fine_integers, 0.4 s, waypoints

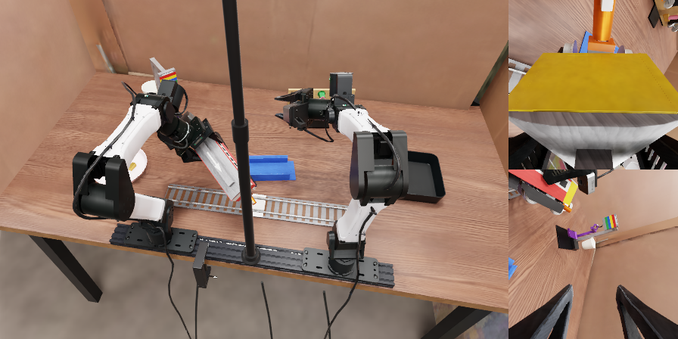R 332 -31 270, 24 95 -22, 38 12 92, 41. L 210 148 190, 30 -56 -77, 46 -63 63, 68. Camera -472 -96 919, 65 11 -75, 17 -99 0
33176,-3132,26962,-6968,-23106,-19176,4101,20985,14812,19020,23521,7229,1663,6848

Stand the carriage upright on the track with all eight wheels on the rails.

29710,-686,25962,-10924,-23376,-16363,4014,18675,16443,15520,23103,12124,-829,2726
